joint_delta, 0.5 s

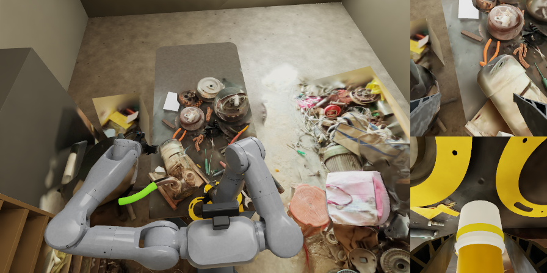R joints 28 -107 -66 -127 -16 39 18, 292 15 49, 45 30 -84, -53 85 2, 47. L joints 112 17 -111 -113 -117 47 17, 462 296 283, 55 -15 -82, -28 -96 -1, 83. Camera -98 47 1282, 51 -3 -86, -8 -100 -2

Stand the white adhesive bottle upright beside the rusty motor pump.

R500503501503500500500487
